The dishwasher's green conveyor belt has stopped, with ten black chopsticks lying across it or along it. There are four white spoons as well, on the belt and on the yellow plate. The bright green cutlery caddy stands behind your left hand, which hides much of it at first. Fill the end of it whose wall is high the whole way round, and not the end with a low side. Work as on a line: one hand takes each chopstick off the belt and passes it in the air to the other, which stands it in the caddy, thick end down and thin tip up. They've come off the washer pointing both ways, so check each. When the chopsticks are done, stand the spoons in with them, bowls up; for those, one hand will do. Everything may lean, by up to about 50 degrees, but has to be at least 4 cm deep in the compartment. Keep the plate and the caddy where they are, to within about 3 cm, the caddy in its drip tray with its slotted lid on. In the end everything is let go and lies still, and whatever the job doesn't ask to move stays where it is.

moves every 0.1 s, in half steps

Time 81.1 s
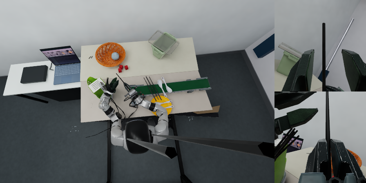C572 R472689326437470572577485562005e541711277 L462675330559454567543447426032e454715267

L521490532497498501486
L523492533496498503493
L521492532
L513498523497498501477
L505504512497498501477
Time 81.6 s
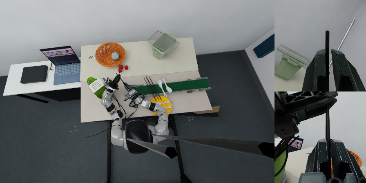C572 R472689326437470572577485562005e541711277 L466672335558454568543447427006e456712270

L500506504497498501491
L502504501
L502504501
L502504501
R500502500500500500518 L502504501
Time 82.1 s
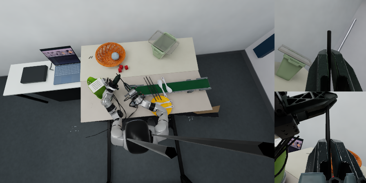C572 R472689326437470572577485562007e542710277 L466672336558455568544447428004e456712270

R501500498500500500518 L502504501
R508492489500500500512 L496500498
R516486479 L491494495501498503497
R534494475490504497500 L476484489504494505496
R547504480481506492500 L462472482508490507496
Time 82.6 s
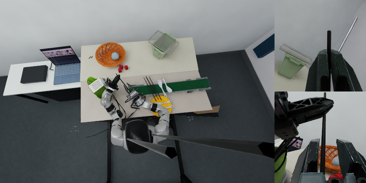C572 R474687323437471572578484561021e544710277 L465672335558456569545447428004e456712270

R561524492468508487500 L451460473510488507496
R565538501460510485500 L445452468512486511497
R544530503471506491500 L462466477508490507497
R543532505471506491500 L460466476508490507496
R556540510465510488500 L452460472510488507497
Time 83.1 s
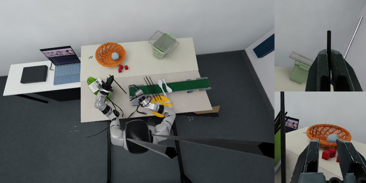C572 R487693323440496580580490559021e556706274 L455664330555457571556456430004e449709270

R546534507472508489500 L462468477508492507497
R546534504469508490500 L460468476510490507497
R557542508465510488500 L453462473511490508497
R548534508472510489500 L462466477510492507497
R546534507471508491500 L460466476509492505497
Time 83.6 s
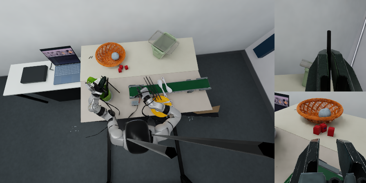C572 R497700324446519582583495555021e564701271 L446657325552456573565465433004e442705269

R557542508465510488500 L453464473508488507496
R548532508473508490500 L460470476508490507496
R549536506470508488500 L456478476508492507497
R561544510465512485500 L445480475510490507497
R552534510472510489500 L453484482507490504497
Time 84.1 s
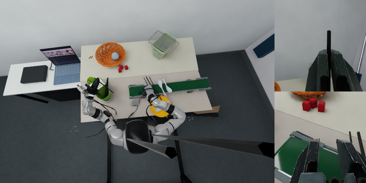C572 R508708326455542578586498551021e569695269 L437651319549455574572473436004e436702266

R545530509473510492500 L452494483505490503497
R545528509475510491500 L448498483506490506497
R552530510474510488500 L444498481506490506496
R536520506483508493500 L461498488505494503497
R533514506485506494500 L467500489504494502497
